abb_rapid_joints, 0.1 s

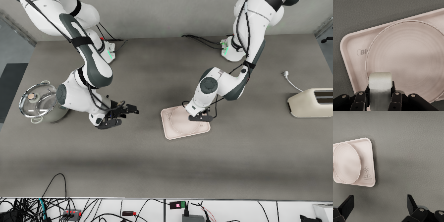R joints 20 18 2 -109 33 130 -4, 555 -188 210, -8 45 -89, 10 -89 -45, 88. L joints -28 26 -6 -112 5 138 -34, 516 184 95, 1 1 -100, -6 -100 -1, 33. Camera 798 37 937, -34 -4 -94, 0 100 -5
T_ROB_R: MoveAbsJ [19.9,18.5,2.4,-109.3,33.5,129.6,-4.3], vmax, fine, tool0;
T_ROB_R: g_MoveTo 88.4;
T_ROB_L: MoveAbsJ [-27.6,26.5,-5.9,-112.0,4.8,138.1,-33.6], vmax, fine, tool0;
T_ROB_L: g_MoveTo 32.8;

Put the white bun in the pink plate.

T_ROB_R: g_MoveTo 88.8;
T_ROB_L: MoveAbsJ [-29.5,32.0,-6.3,-103.8,4.9,135.2,-35.3], vmax, fine, tool0;
T_ROB_L: g_MoveTo 32.1;
